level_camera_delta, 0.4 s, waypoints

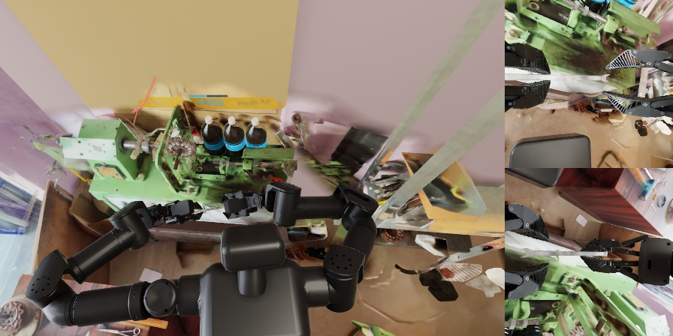R -136 1133 449, -65 73 18, -18 -38 91, 38. L -238 1166 446, 50 79 34, 18 30 -94, 10. Camera 1449, -2 87 48, 100 2 0

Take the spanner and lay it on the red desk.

R538448490501500500533 L406510470498470496490
